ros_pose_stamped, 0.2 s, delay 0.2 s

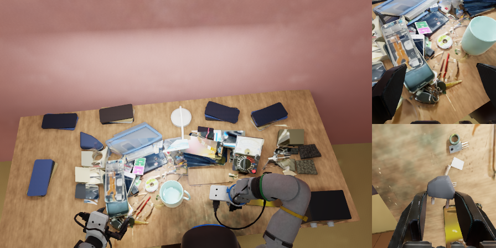R 203 -121 56, 1 3 -100, 97 -23 0, 31. L 164 269 176, 75 -33 -57, -39 -92 3, 82. Camera 35 49 1030, 45 -2 -89, -6 -100 -1
right_pose: {position: {x: 0.2029, y: -0.1210, z: 0.0564}, orientation: {x: -0.783, y: -0.621, z: -0.012, w: 0.010}}
right_gripper: {position: 0.0311}
left_pose: {position: {x: 0.1644, y: 0.2687, z: 0.1757}, orientation: {x: 0.871, y: -0.168, z: 0.450, w: 0.105}}
left_gripper: {position: 0.0818}

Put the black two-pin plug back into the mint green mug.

right_pose: {position: {x: 0.2127, y: -0.0746, z: 0.0862}, orientation: {x: -0.722, y: -0.692, z: -0.015, w: 0.013}}
right_gripper: {position: 0.0000}
left_pose: {position: {x: 0.1644, y: 0.2687, z: 0.1758}, orientation: {x: 0.871, y: -0.168, z: 0.450, w: 0.104}}
